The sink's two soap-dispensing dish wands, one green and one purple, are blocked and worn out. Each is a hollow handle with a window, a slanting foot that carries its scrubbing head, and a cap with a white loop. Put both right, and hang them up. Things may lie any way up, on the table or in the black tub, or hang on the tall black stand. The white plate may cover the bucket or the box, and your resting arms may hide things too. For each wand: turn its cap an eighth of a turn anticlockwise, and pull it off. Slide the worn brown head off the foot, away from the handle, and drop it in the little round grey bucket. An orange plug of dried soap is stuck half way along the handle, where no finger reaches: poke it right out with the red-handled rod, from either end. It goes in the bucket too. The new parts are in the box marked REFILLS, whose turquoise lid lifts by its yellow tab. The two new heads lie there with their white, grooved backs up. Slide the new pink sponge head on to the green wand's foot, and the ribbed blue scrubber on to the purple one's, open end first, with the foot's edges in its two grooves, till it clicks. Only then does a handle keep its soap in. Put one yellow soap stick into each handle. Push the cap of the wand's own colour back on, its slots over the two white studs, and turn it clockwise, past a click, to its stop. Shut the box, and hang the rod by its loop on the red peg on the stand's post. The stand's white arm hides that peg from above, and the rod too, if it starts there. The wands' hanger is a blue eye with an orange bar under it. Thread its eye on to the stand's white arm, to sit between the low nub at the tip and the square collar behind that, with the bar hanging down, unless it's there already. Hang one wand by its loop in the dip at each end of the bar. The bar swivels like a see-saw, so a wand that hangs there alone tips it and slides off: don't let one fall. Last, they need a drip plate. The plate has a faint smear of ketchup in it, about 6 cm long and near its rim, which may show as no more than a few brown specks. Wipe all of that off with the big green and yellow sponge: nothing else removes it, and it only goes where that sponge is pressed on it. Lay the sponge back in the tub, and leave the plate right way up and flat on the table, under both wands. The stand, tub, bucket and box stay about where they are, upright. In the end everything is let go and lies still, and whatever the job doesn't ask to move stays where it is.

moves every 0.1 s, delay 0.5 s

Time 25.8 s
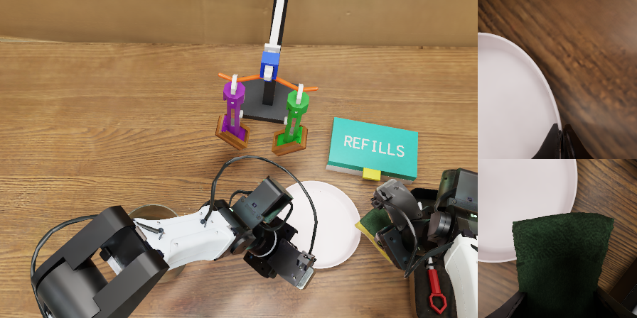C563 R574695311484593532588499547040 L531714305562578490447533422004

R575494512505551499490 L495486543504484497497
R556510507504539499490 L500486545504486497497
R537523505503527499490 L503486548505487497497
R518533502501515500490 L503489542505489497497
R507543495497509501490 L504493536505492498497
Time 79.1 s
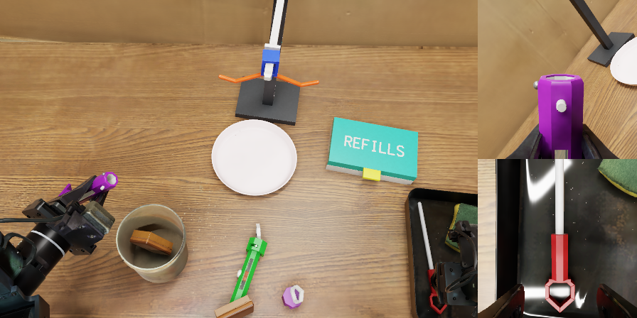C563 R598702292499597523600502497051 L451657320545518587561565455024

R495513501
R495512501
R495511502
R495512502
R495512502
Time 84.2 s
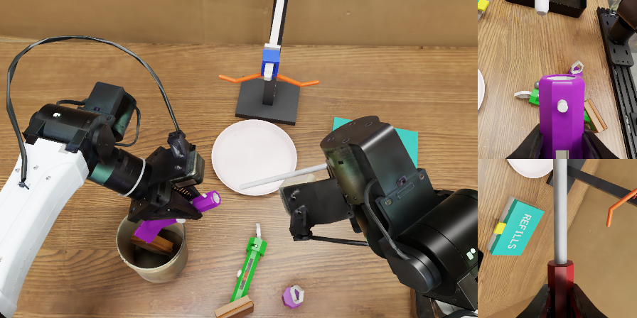C563 R539629317502569573458435563015 L489660310577562484496479402024

R506494502503504500490
R505493502503503500490
R505493501503502500490
R505493501503502500490
R504494501
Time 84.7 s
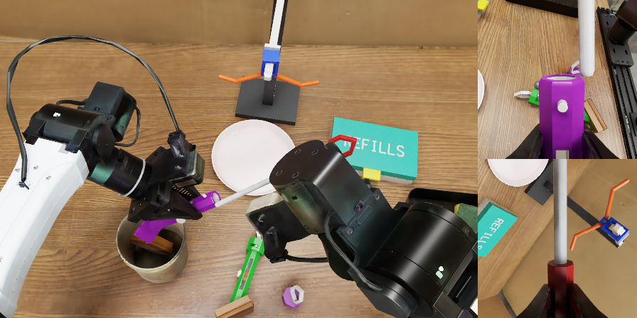C563 R529628316498563578442436550015 L489660310577562484496478402024

R503494500
R502495500
R501495499
R501496499
R500496499
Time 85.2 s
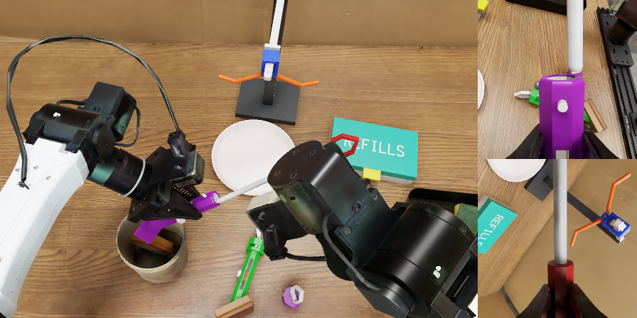C563 R530627317500562579443435550015 L489660310577562484496478402024

R500496499
R500496499
R500496499
R500497499
R500498500
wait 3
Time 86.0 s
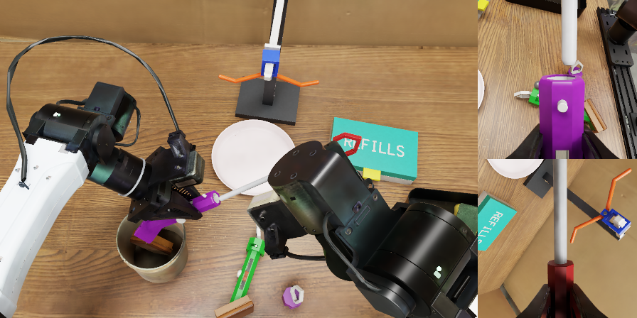C563 R530627317501561579443435550015 L489660310577562484496478402024

hold
R503502502
R506504504500502500490
R506505503
R505507502498501498490
R504509502498500497490
R504509502498500497490
R500511501497500497490
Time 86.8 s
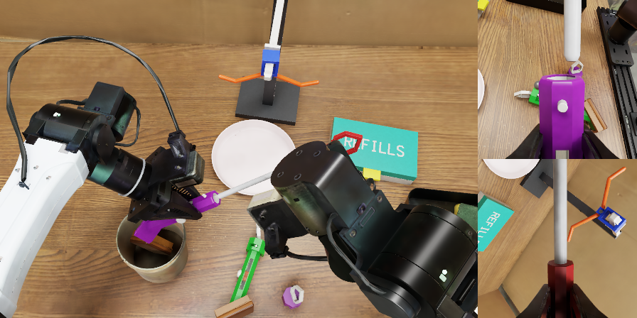C563 R530625317499560580444433549015 L489660310577562484496478402024

R496514499497500497490
R496513499497500497490
R498513500497500497490
R498511500498500497490
R498512500498500497490
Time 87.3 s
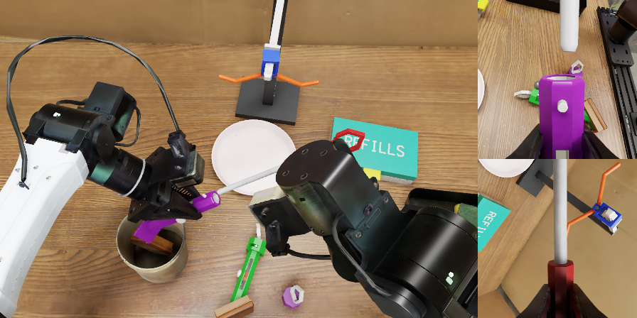C563 R530624317499558581445432548015 L489660310577562484496478402024

R498511500498500497490
R498510500498500498490
R496508500
R495508500
R493507500
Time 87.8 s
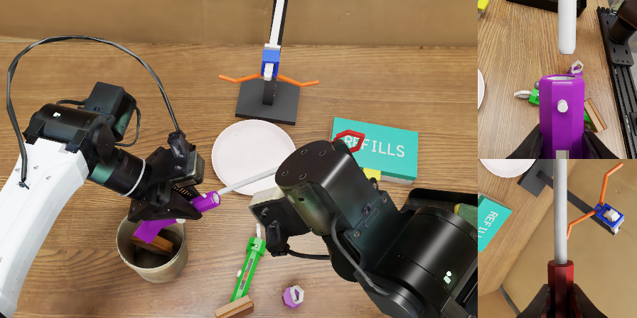C563 R530625317499559581445432549015 L489660310577562484496478402024

R492508501
R491509501
R491509501
R491508500
R494506501
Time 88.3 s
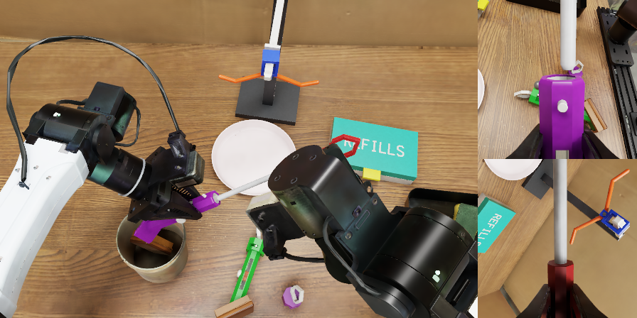C563 R530628317500560580444434550015 L489660310577562484496478402024

R494506501
R494507501
R493508501
R495506501
R497504501
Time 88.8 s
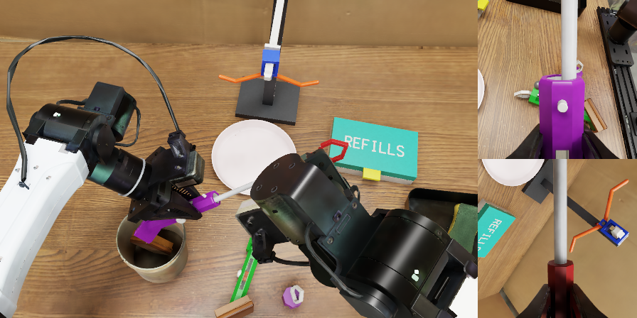C563 R526630316500560580444434550015 L489660310577562484496478402024

R498503501
R499503501
R499503501
R499503501
R499502501
